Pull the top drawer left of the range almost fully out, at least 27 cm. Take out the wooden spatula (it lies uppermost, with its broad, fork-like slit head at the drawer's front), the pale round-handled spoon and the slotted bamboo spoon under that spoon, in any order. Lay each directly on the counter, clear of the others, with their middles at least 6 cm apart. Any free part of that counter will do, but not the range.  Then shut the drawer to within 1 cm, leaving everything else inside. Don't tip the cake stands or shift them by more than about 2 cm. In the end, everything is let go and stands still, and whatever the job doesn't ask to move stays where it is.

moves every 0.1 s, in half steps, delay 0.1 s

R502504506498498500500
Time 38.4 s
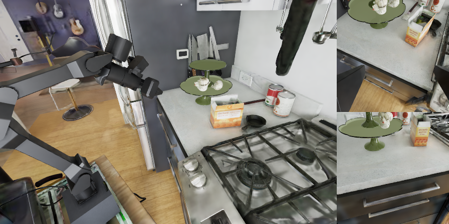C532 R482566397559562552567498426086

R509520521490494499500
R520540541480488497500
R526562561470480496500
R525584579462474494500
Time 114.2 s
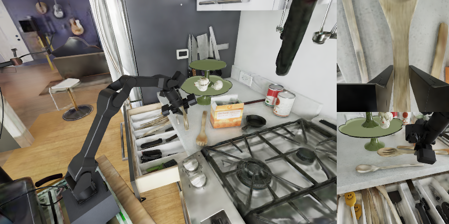C532 R512625439537589526593463497016

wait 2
R502506502
R504512502
R504514502
R502512500
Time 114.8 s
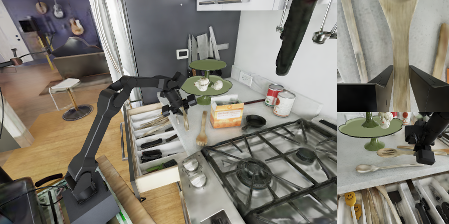C532 R512627439537589526593462497016

R502512500
R502512500
R502510500
R502510500
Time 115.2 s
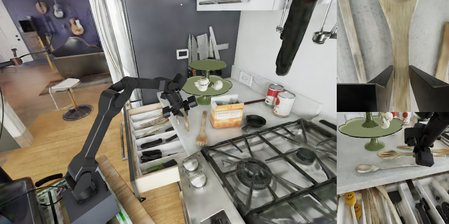C532 R513629439537589526593462497016

R502510500
R502512500
R502510500
R500510500
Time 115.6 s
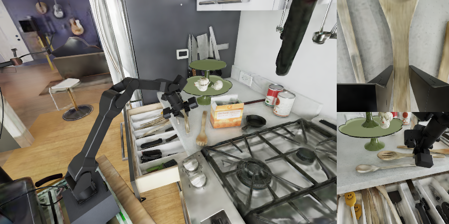C532 R514631440537589526593462496016

R502510500
R502510500
R502508500
R500506500
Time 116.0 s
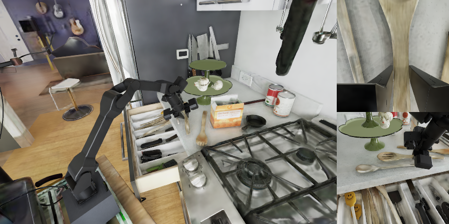C532 R514632440537589526593462496016

hold
hold
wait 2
R500500500500498500514
R500500500500500500511
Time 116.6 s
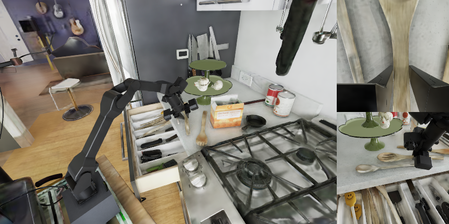C532 R514633440537589526593463497016

R500498500500500500511
hold
hold
hold
